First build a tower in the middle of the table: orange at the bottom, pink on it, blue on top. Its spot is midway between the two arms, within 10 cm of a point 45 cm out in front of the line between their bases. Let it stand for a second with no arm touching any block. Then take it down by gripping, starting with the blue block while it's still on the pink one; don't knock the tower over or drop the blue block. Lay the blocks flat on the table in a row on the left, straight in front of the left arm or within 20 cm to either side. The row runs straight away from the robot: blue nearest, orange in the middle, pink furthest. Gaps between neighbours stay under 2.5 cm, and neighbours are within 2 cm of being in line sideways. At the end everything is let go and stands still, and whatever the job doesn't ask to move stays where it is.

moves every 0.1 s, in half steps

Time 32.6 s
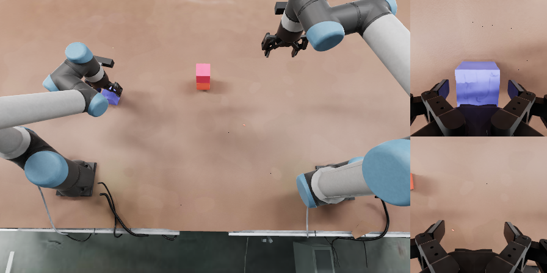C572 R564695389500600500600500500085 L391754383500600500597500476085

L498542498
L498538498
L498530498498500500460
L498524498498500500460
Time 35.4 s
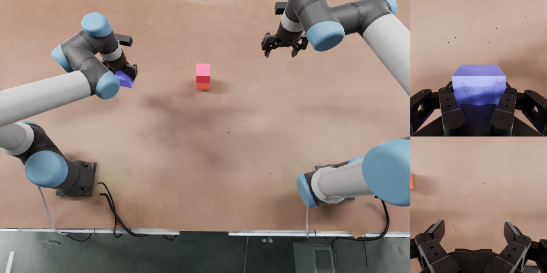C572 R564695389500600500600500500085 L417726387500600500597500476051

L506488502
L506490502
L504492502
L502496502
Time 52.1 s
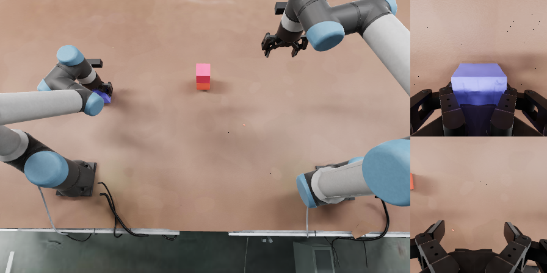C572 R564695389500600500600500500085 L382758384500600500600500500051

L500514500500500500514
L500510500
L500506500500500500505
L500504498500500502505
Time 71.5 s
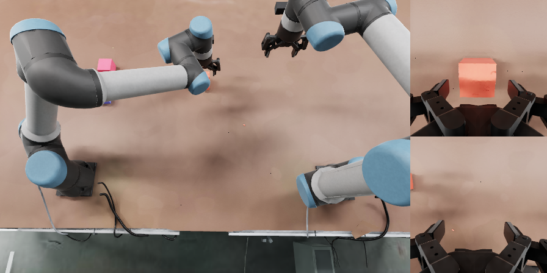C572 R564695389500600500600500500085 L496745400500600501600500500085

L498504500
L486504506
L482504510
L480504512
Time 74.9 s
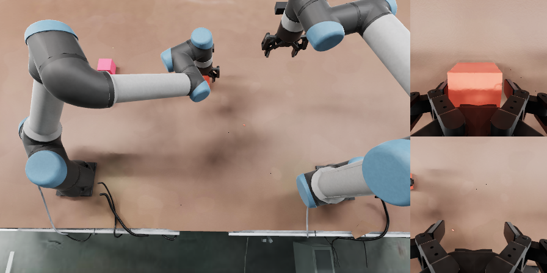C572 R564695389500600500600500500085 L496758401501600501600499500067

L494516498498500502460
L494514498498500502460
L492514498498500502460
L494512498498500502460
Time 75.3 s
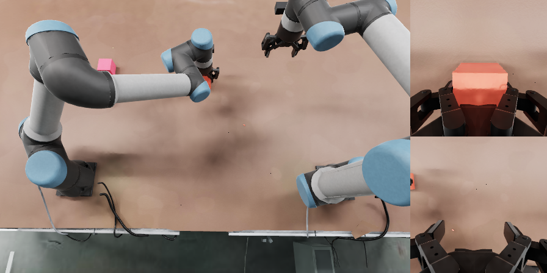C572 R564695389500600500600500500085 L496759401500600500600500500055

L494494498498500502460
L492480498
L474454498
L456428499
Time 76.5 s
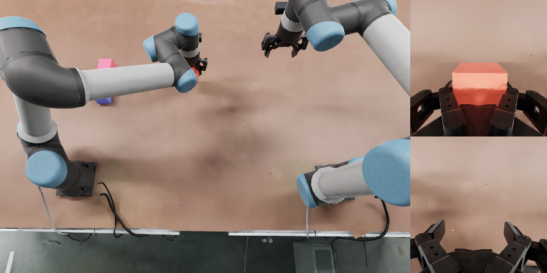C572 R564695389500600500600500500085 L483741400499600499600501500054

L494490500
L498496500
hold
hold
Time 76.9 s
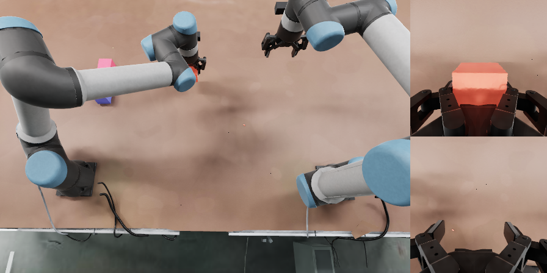C572 R564695389500600500600500500085 L482740401500600500600500500054

L504504500
L504504500
L504504500
L502504500
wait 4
L474496510
L397490538
L285484564
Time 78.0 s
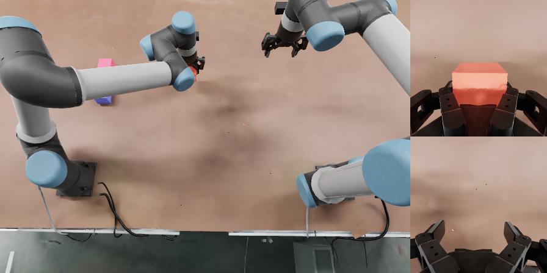C572 R564695389500600500600500500085 L478741402499600499600501500054

L297482560
L203480563
L265484542
L184486528
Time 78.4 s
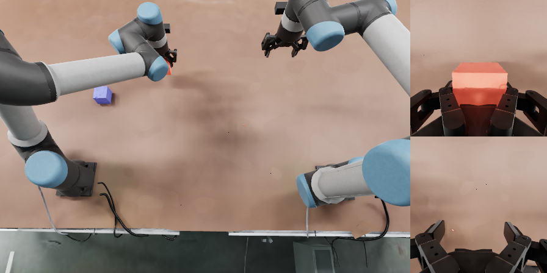C572 R564695389500600500600500500085 L449739410499600499600501500054

L252490512
L188494488
L260496482
L221502455
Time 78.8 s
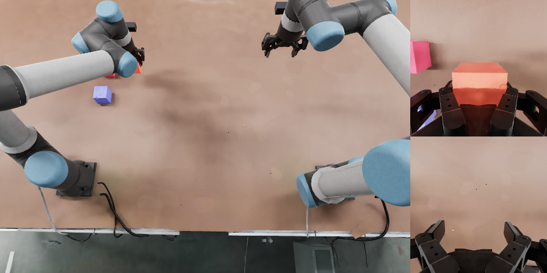C572 R564695389500600500600500500085 L416738410499600499600501500054

L291502458
L283506442
L319508441
L367506454
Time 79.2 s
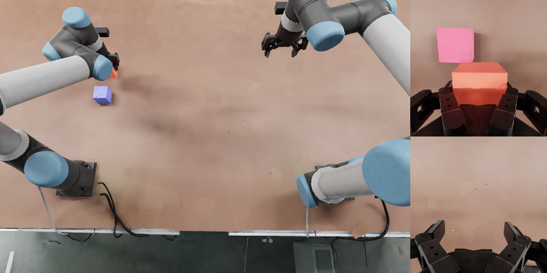C572 R564695389500600500600500500085 L390739404500600499600500500054

L411504468
L450500481
L474498488
L486498494
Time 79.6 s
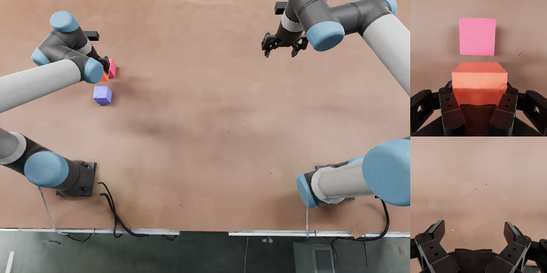C572 R564695389500600500600500500085 L383740402500600499600500500054

L492498496
L494498498
L496498498
hold
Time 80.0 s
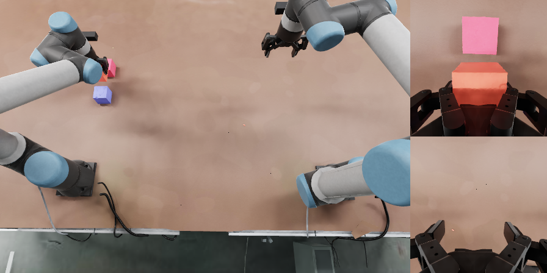C572 R564695389500600500600500500085 L382739401500600500600500500054

hold
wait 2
L502512500
L502524500
L502536500
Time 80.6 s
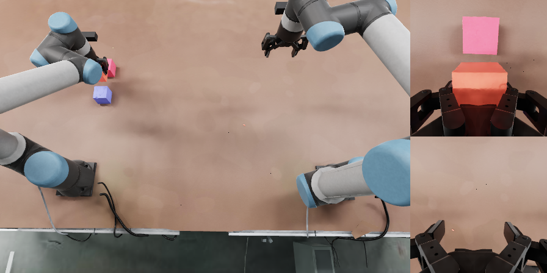C572 R564695389500600500600500500085 L382740401500600500600500500054

L502544498
L502548498
L502550498
L502552498
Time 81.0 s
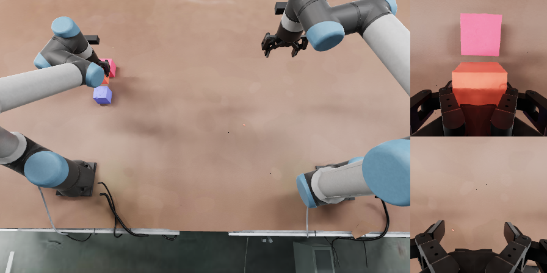C572 R564695389500600500600500500085 L382745401500600500600500500054

L502552498
L502552500
L502552500
L502552500
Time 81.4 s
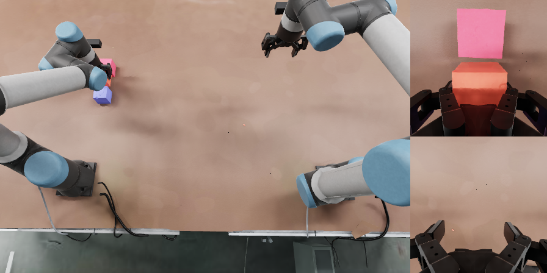C572 R564695389500600500600500500085 L382751401500600500600500500054

L502552498
L500546498
L500542498
L500532498
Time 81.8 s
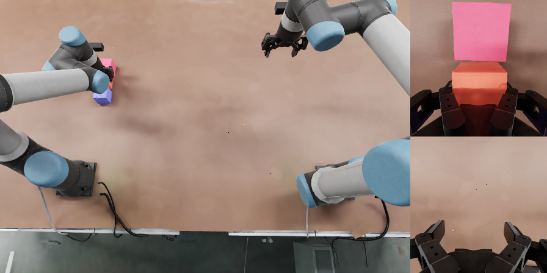C572 R564695389500600500600500500085 L382756401500600500600500500054

L502526498
L502518498500500500514
L502512498
L502508498
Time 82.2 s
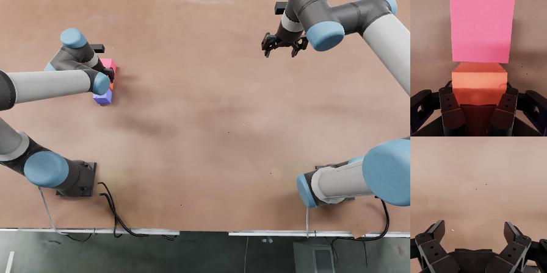C572 R564695389500600500600500500085 L382758401500600500600500500054

L502506498
L502506498
L502504498500500500491
L500502500500500500493
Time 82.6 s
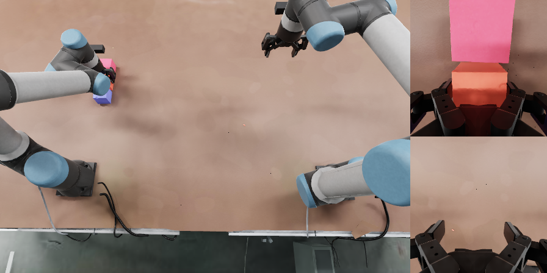C572 R564695389500600500600500500085 L382758401500600500600500500068

L500500500500500500493
hold
hold
L500484500500500500525
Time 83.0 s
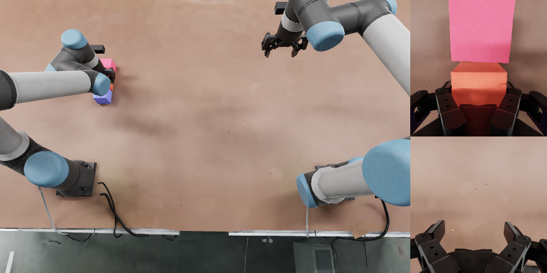C572 R564695389500600500600500500085 L382759401500600500600500500061

L500470500500500500524
L500438500500500500524
L502408502500500500524
L502376486500500500514
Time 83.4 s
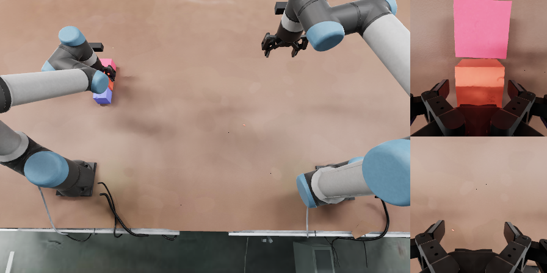C572 R564695389500600500600500500085 L381753400499600499600501500085

L501354470
L501350458
L501354450
L501376454
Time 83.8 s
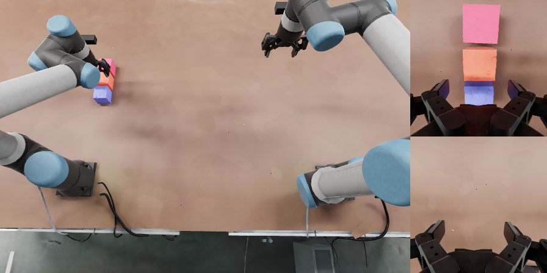C572 R564695389500600500600500500085 L382737396499600499600501500085

L501398460
L502428474
L502452484
L502470494
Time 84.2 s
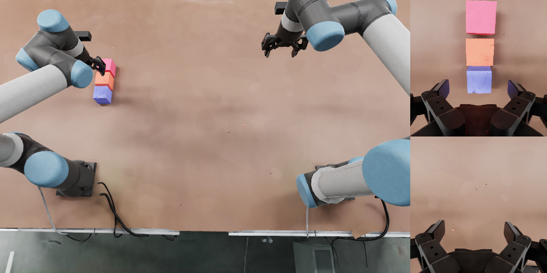C572 R564695389500600500600500500085 L381728392499600499600501500085

L502482498
L502488502
L502490502
L502492504
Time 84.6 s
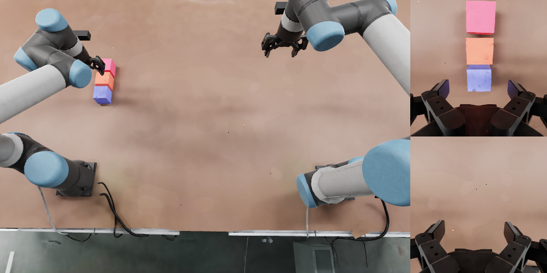C572 R564695389500600500600500500085 L382727391499600499600501500085

L502494502
hold
hold
hold
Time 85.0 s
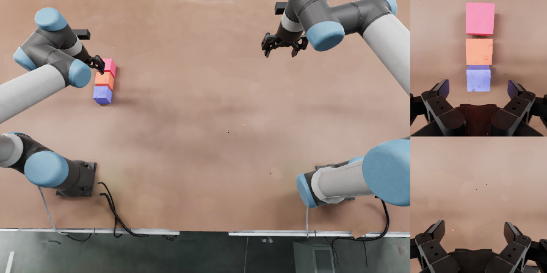C572 R564695389500600500600500500085 L382726392500600500600500500085

hold
hold
hold
hold
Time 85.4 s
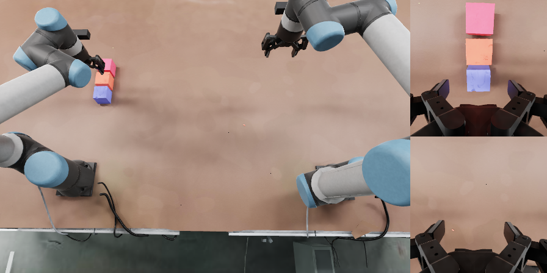C572 R564695389500600500600500500085 L382726392500600500600500500085

hold
hold
hold
hold
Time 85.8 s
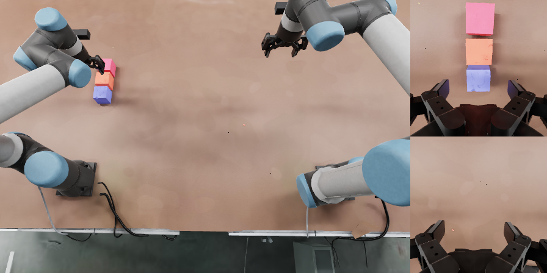C572 R564695389500600500600500500085 L382726392500600500600500500085

hold
hold
hold
hold
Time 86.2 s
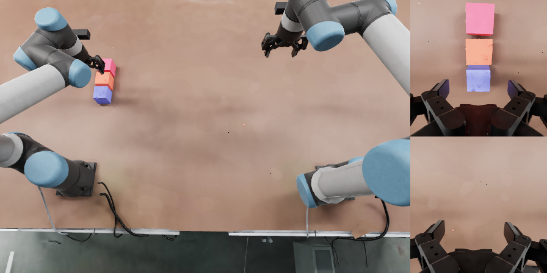C572 R564695389500600500600500500085 L382726392500600500600500500085

done
